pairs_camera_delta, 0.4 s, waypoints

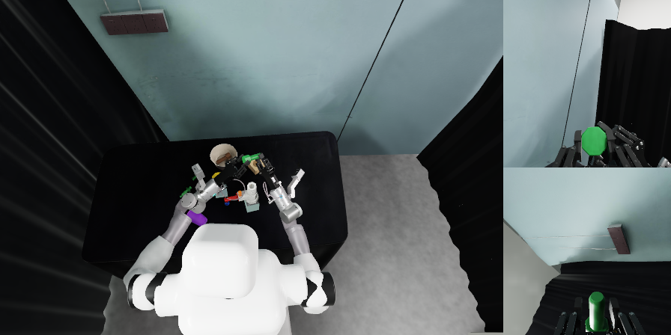R 32 -38 1167, -49 -87 -8, -39 14 91, 35. L -29 -27 1141, 77 -64 -4, 50 63 -59, 32. Camera 1296, 1 -49 -87

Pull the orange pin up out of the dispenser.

R: position x=+20 y=+97 z=+20 rotation rx=+2.7 ry=+22.7 rz=-4.7 grip=-7 | L: position x=+5 y=+8 z=-3 rotation rx=-3.9 ry=-8.3 rz=+6.2 grip=-32
